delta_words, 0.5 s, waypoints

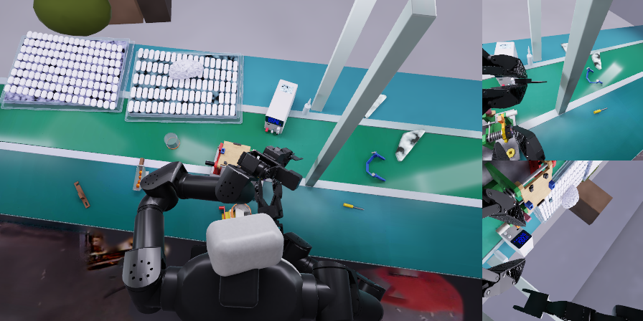R 95 1173 347, -10 -7 99, 78 -63 3, 58. L 168 1043 385, 54 76 37, -37 60 -70, 9. Camera 1389, 0 94 34, 100 0 0

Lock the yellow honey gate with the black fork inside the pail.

R right 20 down 133 near 107 tipnear 34 ccw 23 tipright 21 open 1 L right 0 close 9
